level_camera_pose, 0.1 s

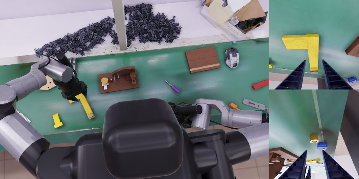R 113 1092 80, -49 87 4, -9 0 -100, 41. L -278 1109 177, 13 96 -23, 88 -1 47, 43. Camera 1159, 0 98 20, 100 0 0
R528773270451587504491500400041 L430777294513596477588499547043

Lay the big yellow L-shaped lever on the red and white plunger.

R528773270451587504491500400040 L430781294513597477588499547044
